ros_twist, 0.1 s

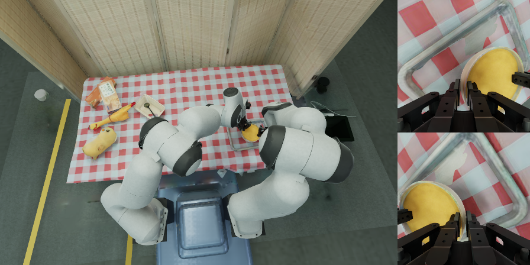R 372 -384 61, 15 33 -93, -45 -81 -37, 8. L 423 -282 66, -17 -32 -93, -42 -83 36, 10. Camera -23 -8 1141, 38 -2 -93, -6 -100 0

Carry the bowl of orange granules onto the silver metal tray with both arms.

right_twist: {linear: {x: 0.000, y: 0.000, z: 0.000}, angular: {x: 0.00, y: 0.00, z: 0.00}}
right_gripper: {position: 0.000}
left_twist: {linear: {x: 0.001, y: -0.004, z: -0.002}, angular: {x: 0.00, y: 0.00, z: 0.00}}
left_gripper: {position: 0.000}
